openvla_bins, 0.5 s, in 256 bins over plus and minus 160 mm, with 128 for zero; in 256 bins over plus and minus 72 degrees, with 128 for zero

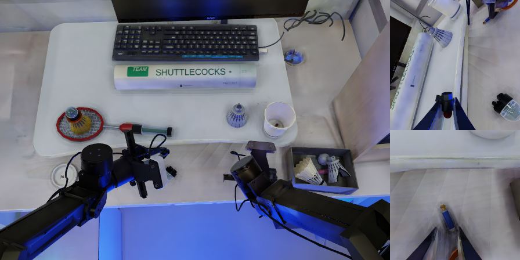R 160 110 936, 8 -20 98, 99 11 -6, 23. L -81 55 862, 75 -34 57, 16 93 34, 15. Camera 909, -1 -43 -90

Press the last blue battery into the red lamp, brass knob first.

128 128 131 128 128 128 70 128 128 128 128 128 128 0
